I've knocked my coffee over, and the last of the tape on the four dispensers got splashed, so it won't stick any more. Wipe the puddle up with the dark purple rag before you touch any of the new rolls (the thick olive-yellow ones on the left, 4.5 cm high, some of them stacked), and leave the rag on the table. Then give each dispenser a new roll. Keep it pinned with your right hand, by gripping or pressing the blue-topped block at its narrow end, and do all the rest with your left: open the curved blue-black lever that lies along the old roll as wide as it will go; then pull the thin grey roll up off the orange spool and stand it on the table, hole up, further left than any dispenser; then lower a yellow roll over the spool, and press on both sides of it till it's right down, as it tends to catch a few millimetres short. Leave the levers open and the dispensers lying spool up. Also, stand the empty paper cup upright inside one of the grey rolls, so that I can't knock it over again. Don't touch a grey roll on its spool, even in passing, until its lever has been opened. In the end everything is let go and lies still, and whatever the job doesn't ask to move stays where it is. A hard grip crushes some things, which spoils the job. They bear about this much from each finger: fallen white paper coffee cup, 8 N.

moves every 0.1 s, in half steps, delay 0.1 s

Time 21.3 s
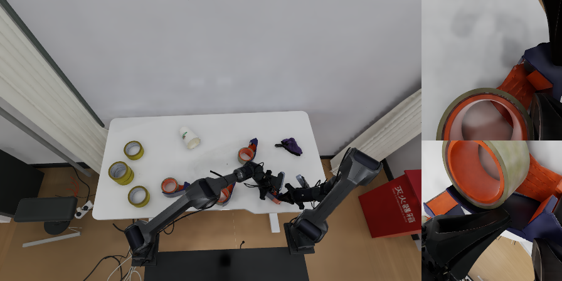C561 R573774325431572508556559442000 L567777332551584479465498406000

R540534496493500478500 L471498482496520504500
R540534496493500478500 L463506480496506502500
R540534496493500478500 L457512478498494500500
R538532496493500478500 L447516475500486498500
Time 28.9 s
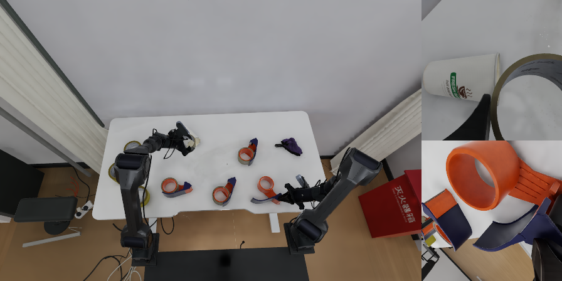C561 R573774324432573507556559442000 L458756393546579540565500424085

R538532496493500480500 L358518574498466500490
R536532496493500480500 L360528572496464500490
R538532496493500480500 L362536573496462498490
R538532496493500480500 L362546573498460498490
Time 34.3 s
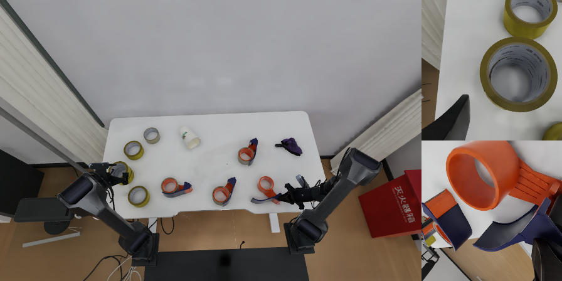C561 R573774324432573507556559442000 L379758348497580560600499506120

R538532496493500480500 L486548531
R538532496493500480500 L480552543
R538532496493502480500 L481552549
R538532496493500480500 L485550549
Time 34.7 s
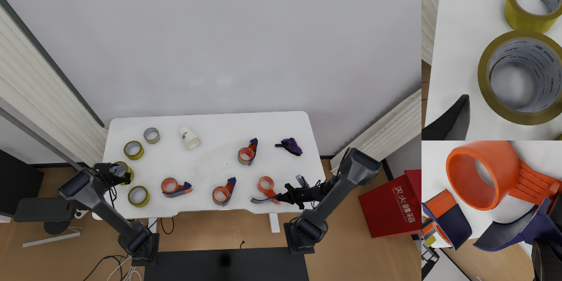C561 R573774324432573507556559442000 L378768352498581559600498506120

R538532496493500480500 L487542547
R538532496493500480500 L490536543
R538532496493502480500 L490518530
R538532496493500480500 L491504520
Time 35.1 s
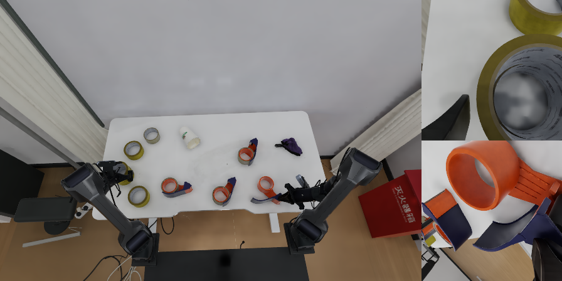C561 R573774324432573507556559442000 L377775358498581559600498506120

R538532496493500480500 L491496512504502502494
R538532496493502480500 L491494510504502502494
R538532496493500480500 L491494510502502502492
R538532496493500480500 L493494510502502502495
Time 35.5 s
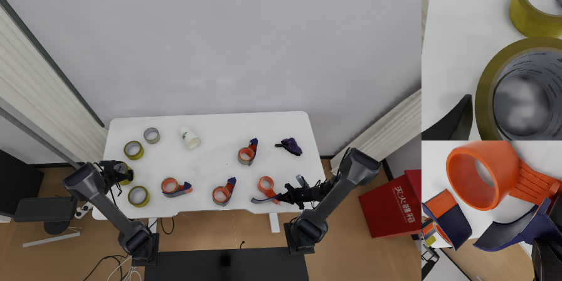C561 R573774324432573507556559442000 L377775358498580560600498506113

R538532496493502480500 L494496506502502502490
R538532496493500480500 L496498502500500502492
R536532496493500480500 L498498502500500500481
R538532496493502480500 L498498500500500500484
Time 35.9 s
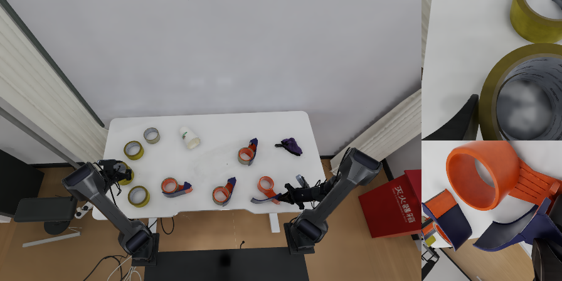C561 R573774324432573507556559442000 L377775359498580560600499505098

R538532496493500480500 L498498500500500500491
R538532496493500480500 L498498500500498500491
R538532496493502480500 L498498500500498500491
R538532496493502480500
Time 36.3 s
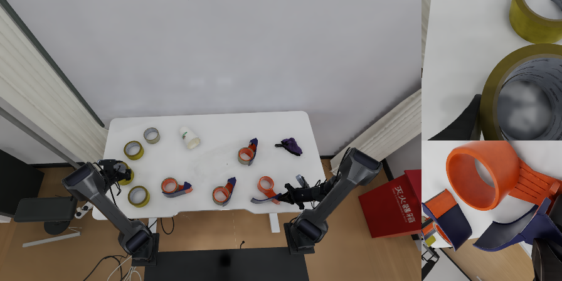C561 R573774324432573507556559442000 L377775359498580560600499504098

R538532496493500480500
R538532496493500480500
R538532496493500480500
R538532496493500480500
R538532496493500480500 L500474500
R538532496493500480500 L502446500
R538532496493500480500 L550436497494510506490
R538532496493500480500 L599442489487522511490
R538532496493500480500 L643468484481536515490
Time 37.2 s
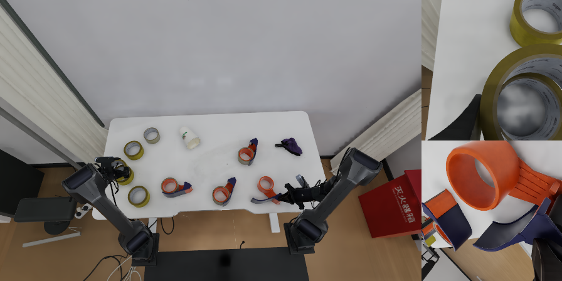C561 R573774324432573507556559442000 L381766359497581558600502503098

R538532496493500480500 L661486483479544519490
R538532496493500480500 L663496481479550521490
R538532496493500480500 L661498481481552523490
R538532496493500480500 L661496481485556521490
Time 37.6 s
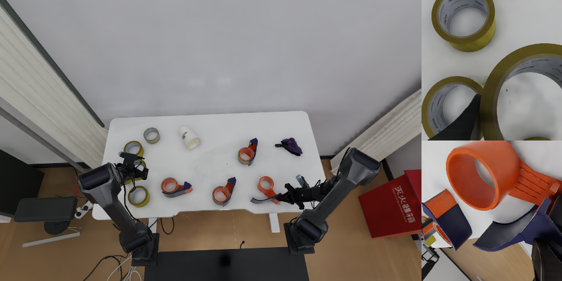C561 R573774324432573507556559442000 L408763357502587548596511476098

R538532496493500480500 L659496481487558521490
R538532496493500480500 L659496479487560519490
R538532496493500480500 L659498479489562519490
R538532496493500480500 L659498479491560516490
